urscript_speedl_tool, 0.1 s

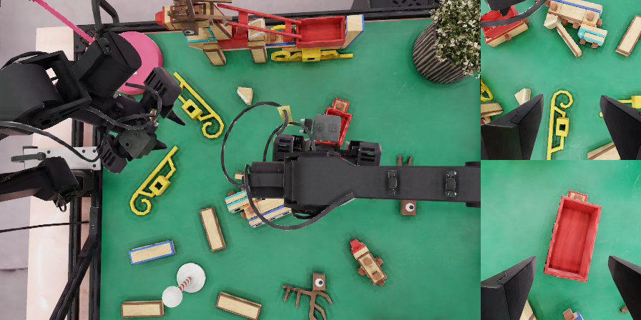R 72 707 62, 16 90 40, 98 -13 -12, 65. L -206 608 78, 47 86 -18, -67 21 -71, 50. Camera 822, -13 99 5, 99 13 0

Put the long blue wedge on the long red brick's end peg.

speedl(in_tool([0.046, 0.020, 0.011, 0.05, -0.33, -1.22]), a=5) # right
rq_move(94) # right
speedl(in_tool([-0.036, 0.187, 0.028, -0.37, -0.38, 1.31]), a=5) # left
rq_move(96) # left
